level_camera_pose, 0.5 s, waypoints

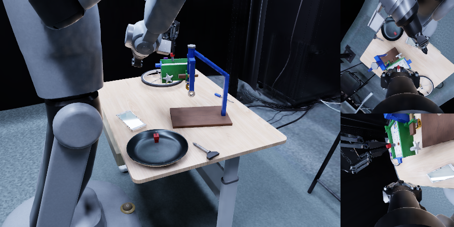R -141 398 1117, -24 56 79, -12 79 -60, 0. L 4 358 1113, 15 99 -2, -88 14 46, 13. Camera 628, 0 49 87, 100 1 0
R465600529476556579488579440000 L501590528515599498412514546013

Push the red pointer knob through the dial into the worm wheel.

R464599529477556580488580441000 L503593531508600501406507534000
